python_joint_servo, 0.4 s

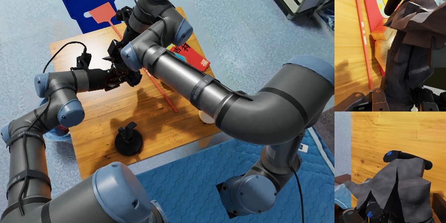R joints -66 -111 -86 -63 119 19, 607 14 247, -6 50 -86, 11 -85 -51, 84. L joints -77 -101 -112 -67 31 11, 551 7 229, 10 -86 -50, 6 -50 87, 33. Camera 79 28 1046, 33 -12 -94, -35 -94 0
right.servo_j([-1.153, -1.934, -1.507, -1.095, 2.078, 0.323])
right.gripper.move(0.084)
left.servo_j([-1.344, -1.763, -1.956, -1.177, 0.539, 0.195])
left.gripper.move(0.033)

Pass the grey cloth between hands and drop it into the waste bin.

right.servo_j([-1.169, -1.923, -1.482, -1.141, 2.077, 0.307])
right.gripper.move(0.085)
left.gripper.move(0.000)
